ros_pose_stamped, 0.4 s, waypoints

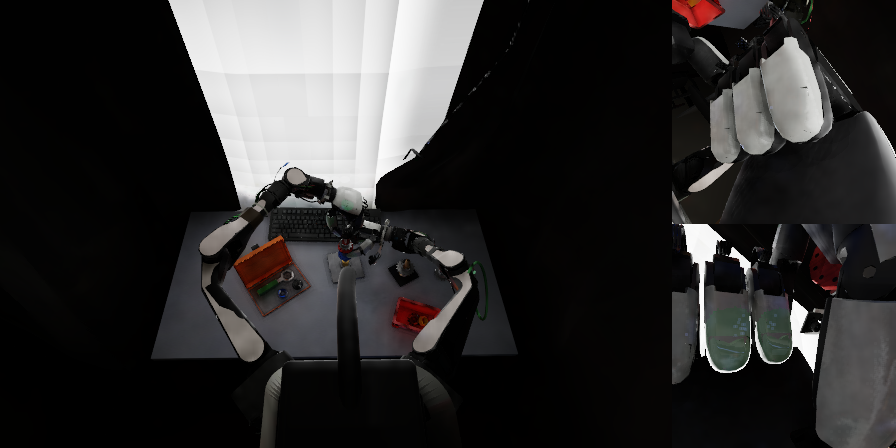R 414 -5 128, -65 73 21, -74 -67 0, 21, tips 38 93 75, 40 49 82, 18 74 8, 34 71 -5, 48 69 -18. L 410 -5 253, -66 -11 -74, 13 -99 3, 28, tips 29 -96 89, 32 -45 95, 16 -73 20, 28 -76 2, 48 -71 -4. Camera -169 15 1170, 55 1 -83, 2 -100 0
right_pose: {position: {x: 0.4137, y: -0.0048, z: 0.1282}, orientation: {x: -0.575, y: 0.257, z: 0.709, w: 0.316}}
right_gripper: {position: 0.0207}
right_thumb: {thumb_x: 0.0377, thumb_y: 0.0930, thumb_z: 0.0749}
right_index: {index_x: 0.0401, index_y: 0.0493, index_z: 0.0824}
right_middle: {middle_x: 0.0179, middle_y: 0.0738, middle_z: 0.0082}
right_ring: {ring_x: 0.0342, ring_y: 0.0714, ring_z: -0.0054}
right_little: {little_x: 0.0478, little_y: 0.0694, little_z: -0.0178}
left_pose: {position: {x: 0.4102, y: -0.0054, z: 0.2528}, orientation: {x: 0.932, y: 0.058, z: -0.357, w: 0.037}}
left_gripper: {position: 0.0278}
left_thumb: {thumb_x: 0.0294, thumb_y: -0.0956, thumb_z: 0.0886}
left_index: {index_x: 0.0325, index_y: -0.0449, index_z: 0.0952}
left_middle: {middle_x: 0.0159, middle_y: -0.0728, middle_z: 0.0203}
left_ring: {ring_x: 0.0280, ring_y: -0.0760, ring_z: 0.0022}
left_little: {little_x: 0.0477, little_y: -0.0714, little_z: -0.0039}

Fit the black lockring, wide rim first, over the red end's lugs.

right_gripper: {position: 0.0096}
right_thumb: {thumb_x: 0.0377, thumb_y: 0.0931, thumb_z: 0.0749}
right_index: {index_x: 0.0401, index_y: 0.0492, index_z: 0.0824}
left_pose: {position: {x: 0.4102, y: -0.0027, z: 0.2424}, orientation: {x: 0.929, y: 0.109, z: -0.349, w: 0.055}}
left_gripper: {position: 0.0133}
left_thumb: {thumb_x: 0.0294, thumb_y: -0.0958, thumb_z: 0.0887}
